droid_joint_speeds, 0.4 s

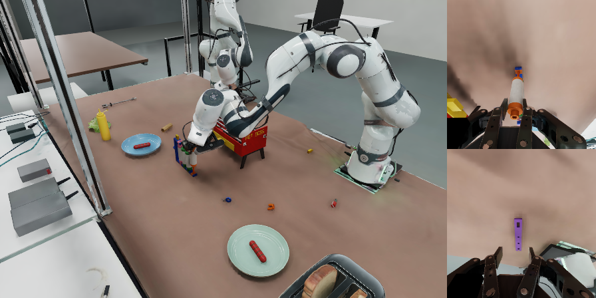R joints 28 -5 31 -152 23 122 21, 94 -233 109, -46 -19 -87, 38 -92 0, 53. L joints -29 39 -5 -89 -38 137 -91, 588 39 138, -5 -49 -87, 99 -10 0, 28. Camera 1126 908 806, -53 -65 -55, -78 63 0

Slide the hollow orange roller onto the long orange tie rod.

[0.00, 0.00, 0.00, 0.00, 0.00, 0.00, 0.00, 0.38, 0.01, 0.05, -0.01, 0.02, -0.01, 0.01, 0.02, 1.00]
